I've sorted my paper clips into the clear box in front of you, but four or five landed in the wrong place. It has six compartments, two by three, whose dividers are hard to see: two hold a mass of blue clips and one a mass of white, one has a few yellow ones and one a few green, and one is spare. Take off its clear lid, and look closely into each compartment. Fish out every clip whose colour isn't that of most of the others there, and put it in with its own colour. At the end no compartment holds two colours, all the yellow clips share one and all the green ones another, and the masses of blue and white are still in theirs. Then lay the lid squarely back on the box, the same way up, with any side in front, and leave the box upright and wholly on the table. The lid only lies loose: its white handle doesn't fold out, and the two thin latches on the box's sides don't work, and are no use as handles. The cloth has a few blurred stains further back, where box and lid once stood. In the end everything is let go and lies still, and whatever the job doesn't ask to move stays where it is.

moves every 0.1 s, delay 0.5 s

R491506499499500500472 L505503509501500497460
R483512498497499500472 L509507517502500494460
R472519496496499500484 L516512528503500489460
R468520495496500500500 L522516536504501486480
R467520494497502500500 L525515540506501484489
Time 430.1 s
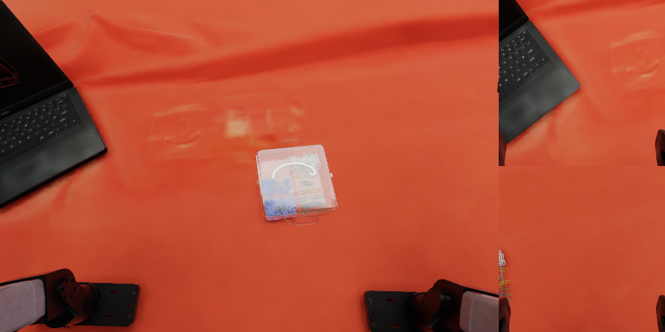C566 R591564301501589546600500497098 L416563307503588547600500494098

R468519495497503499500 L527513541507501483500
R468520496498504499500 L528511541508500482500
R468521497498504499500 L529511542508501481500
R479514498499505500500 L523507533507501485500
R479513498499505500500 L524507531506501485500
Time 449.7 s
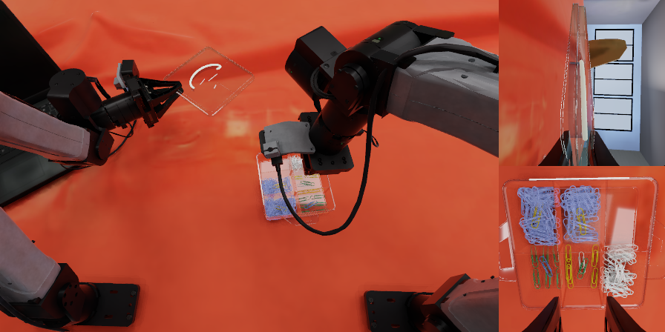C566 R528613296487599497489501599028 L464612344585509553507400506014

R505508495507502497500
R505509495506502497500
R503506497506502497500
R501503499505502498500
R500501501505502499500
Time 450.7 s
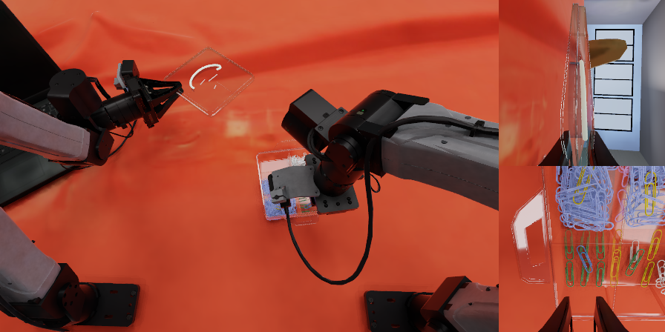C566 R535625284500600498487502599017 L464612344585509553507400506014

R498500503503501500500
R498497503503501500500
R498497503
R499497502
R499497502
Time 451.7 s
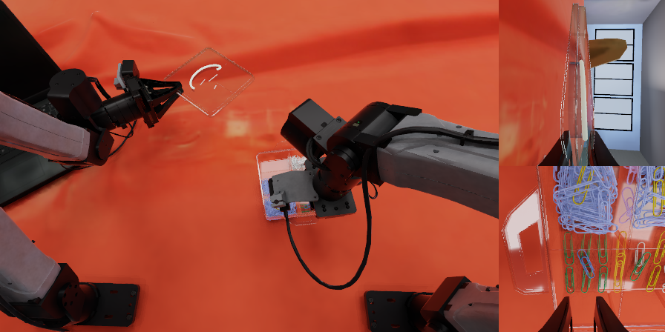C566 R535628284501600501488500599017 L464612344585509552507400506014

hold
hold
hold
R499507502
R499514504
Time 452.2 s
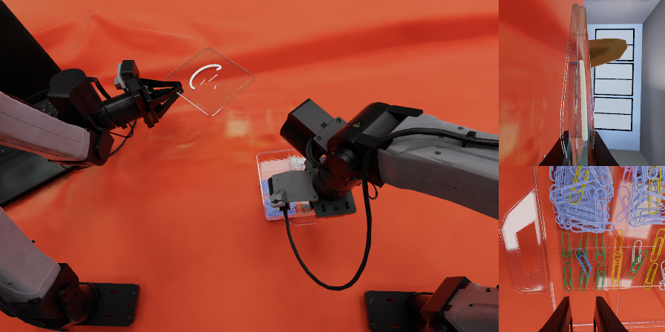C566 R535627284501600502489498599017 L464612344585509552507400506014

R499521503
R502526501
R503527499
R503521500
R502518500
R502517499
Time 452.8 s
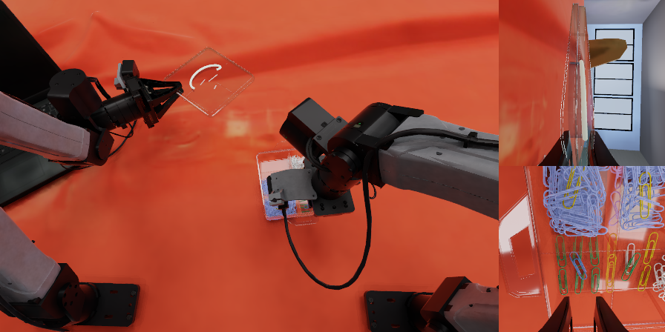C566 R534628285499600504489496599017 L464612344585509552507400506014

R504518498
R505519497497499498500
R505518497497499498500
R504517497497499498500
R504516497497499498500
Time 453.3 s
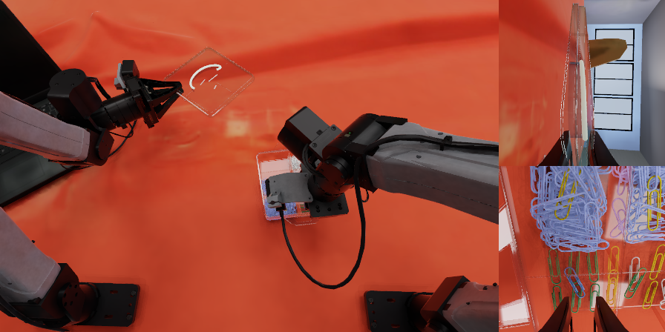C566 R534633286499600505489495599017 L464612344585509552507400506014

R504514497497499498500
R505512496497499498500
R504511496497499498500
R505511496497499498500
R505510496497499498500
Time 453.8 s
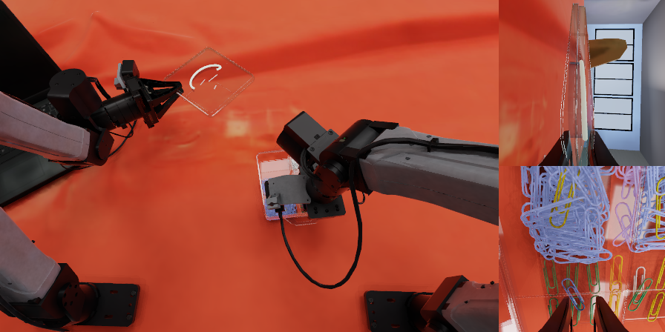C566 R534636286499600504489495599017 L464612344585509552507400506014

R505510496497499498500
R504508496497499498500
R503505498
R502502499
R501502499
R502502499
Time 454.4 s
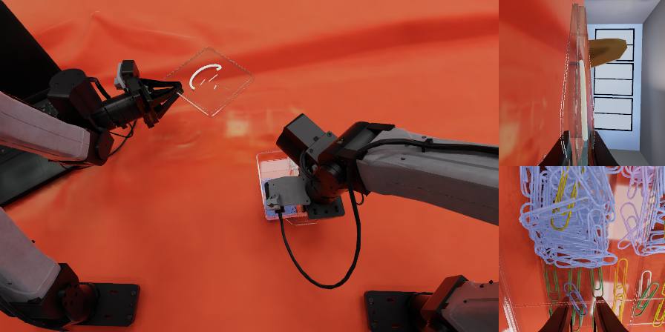C566 R534638286500600504489496599017 L464612344585509552507400506014

R501501499
hold
hold
hold
hold
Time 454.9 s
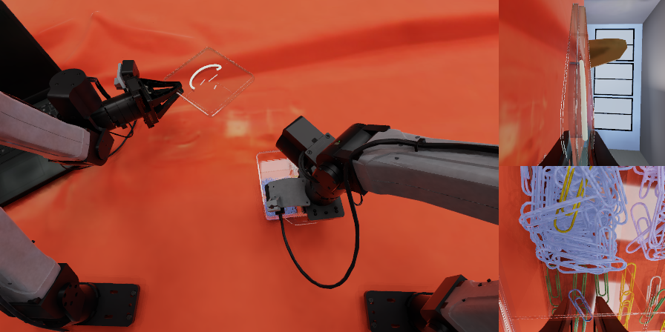C566 R534639285500600502488498599017 L464612344585509552507400506014

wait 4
R501500499500500500491
R501500499500500500491
R501499500500500500495
hold
hold
R500500500
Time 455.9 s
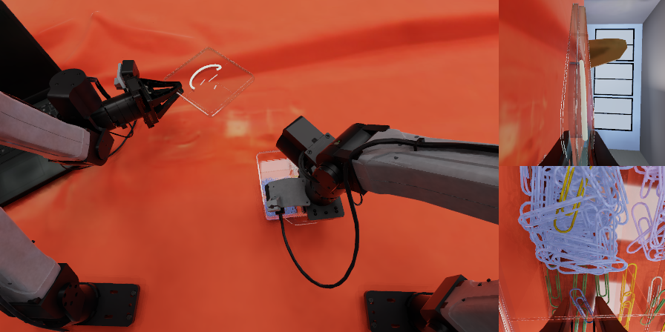C566 R534640285500600502488498599012 L464612344585509552507400506014

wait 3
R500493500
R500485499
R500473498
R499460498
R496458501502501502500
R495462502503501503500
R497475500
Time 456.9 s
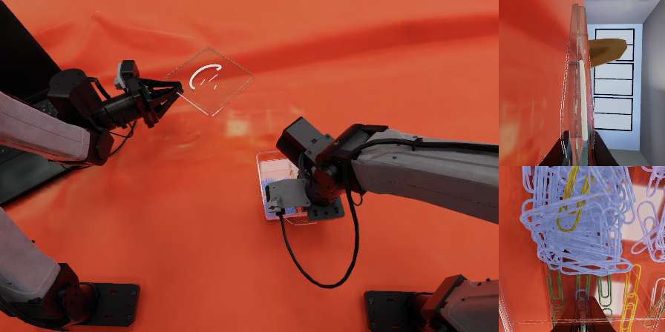C566 R535640285501600501488499599007 L464612344585509552507400506014

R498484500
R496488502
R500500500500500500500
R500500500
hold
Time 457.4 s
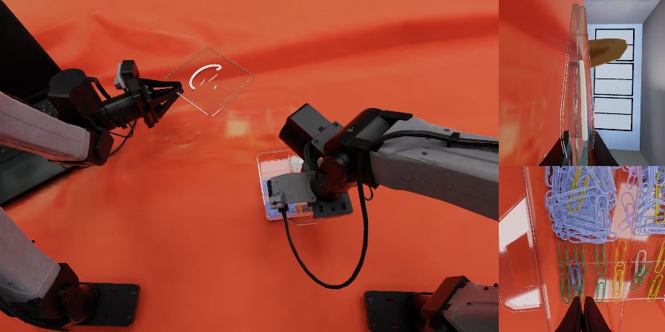C566 R536630284501600501488499599004 L464612344585509552507400506014

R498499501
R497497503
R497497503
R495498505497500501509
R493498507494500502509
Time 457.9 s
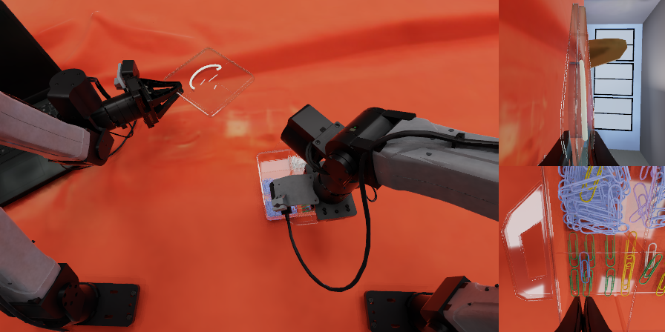C566 R537630283503600499488501599004 L464612344585509552507400506014

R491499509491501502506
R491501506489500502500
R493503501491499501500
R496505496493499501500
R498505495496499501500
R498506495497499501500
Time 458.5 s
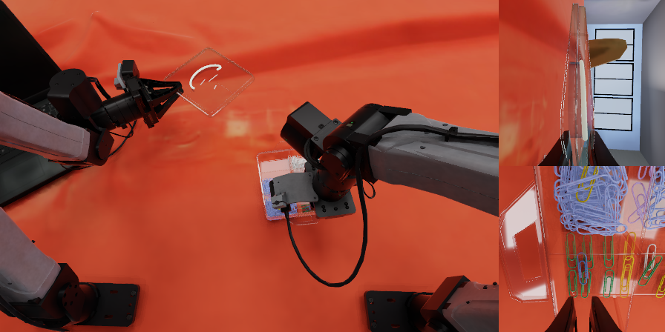C566 R536631285503600496489505599012 L464612344585509552507400506014

R498508495
R498510495
R498508496
R497505497
R497503498
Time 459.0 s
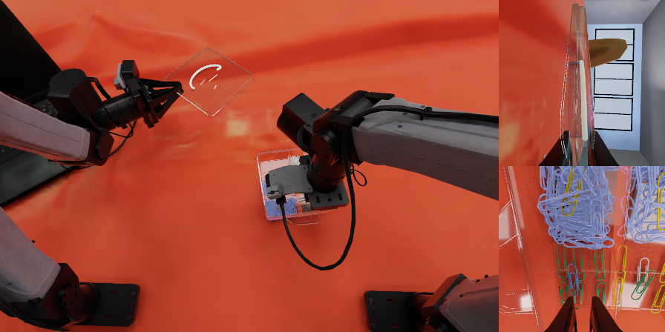C566 R535632286502599490489510599013 L464612344585509552507400506014

R498503498
R498503498
R498503497
R498502497
R499501498
